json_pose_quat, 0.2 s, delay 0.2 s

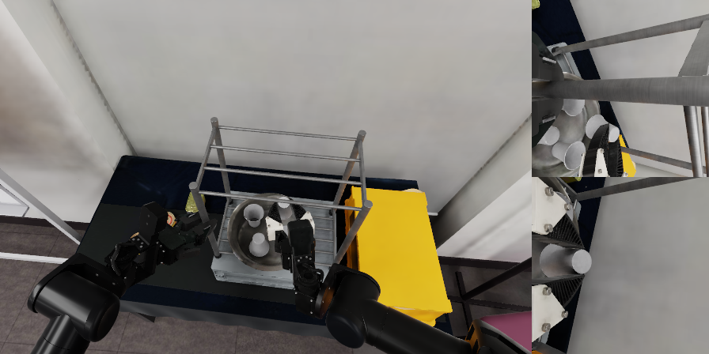R 599 2 280, 88 22 -41, 25 -97 3, 39. L 493 192 349, 74 -47 -47, -53 -85 0, 18. Camera 152 3 1051, 57 7 -82, 12 -99 0
{"right": {"position": [0.599, 0.002, 0.280], "rotation": [0.056, -0.833, -0.113, -0.539], "gripper": 0.039}, "left": {"position": [0.493, 0.192, 0.349], "rotation": [0.143, 0.824, -0.238, 0.493], "gripper": 0.018}}

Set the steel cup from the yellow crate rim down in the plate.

{"right": {"position": [0.605, 0.006, 0.256], "rotation": [0.060, -0.848, -0.110, -0.515], "gripper": 0.000}, "left": {"rotation": [0.144, 0.824, -0.239, 0.493], "gripper": 0.000}}
